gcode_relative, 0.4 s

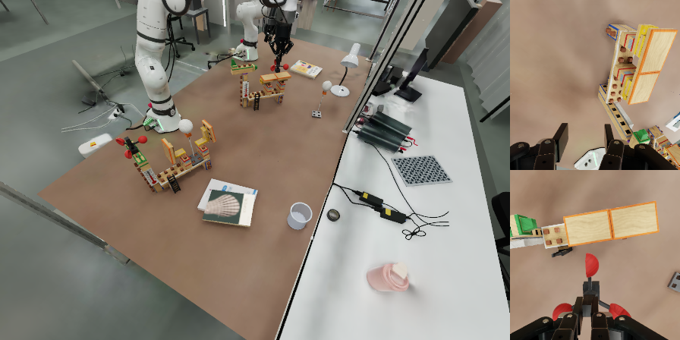R 484 -82 344, 0 -3 -100, 74 67 -2, 14. L 306 158 323, -2 -56 -83, 77 -53 35, 45. Camera 865 -1173 860, -23 55 -80, 89 46 6

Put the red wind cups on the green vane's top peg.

T1 G91 G1 X-95.3 Y-20.9 Z25.6 A-0.3 B0.3 C4.1 S0.0
T2 G91 G1 X0.0 Y0.0 Z0.0 A0.0 B0.0 C0.0 S44.6
